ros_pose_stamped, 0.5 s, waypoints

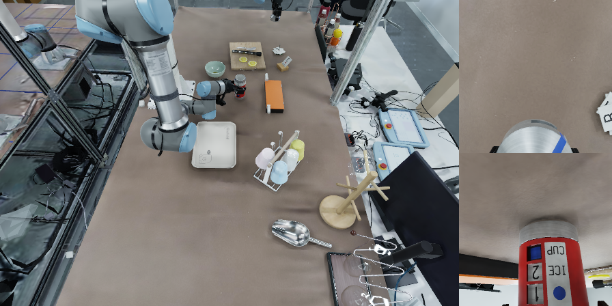R 412 11 84, 61 67 -43, -74 68 0, 87. L 644 685 170, 0 0 -100, 23 -97 0, 72. Camera 413 -1138 1000, -3 58 -81, 100 6 0
right_pose: {position: {x: 0.4125, y: 0.0110, z: 0.0844}, orientation: {x: -0.338, y: 0.774, z: 0.216, w: 0.491}}
right_gripper: {position: 0.0870}
left_pose: {position: {x: 0.6438, y: 0.6846, z: 0.1697}, orientation: {x: -0.993, y: -0.118, z: -0.001, w: 0.001}}
left_gripper: {position: 0.0719}

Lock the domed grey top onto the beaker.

right_pose: {position: {x: 0.4152, y: 0.0135, z: 0.0841}, orientation: {x: -0.337, y: 0.773, z: 0.217, w: 0.491}}
right_gripper: {position: 0.0864}
left_pose: {position: {x: 0.6443, y: 0.6851, z: 0.1698}, orientation: {x: -0.993, y: -0.117, z: -0.001, w: 0.002}}
left_gripper: {position: 0.0320}
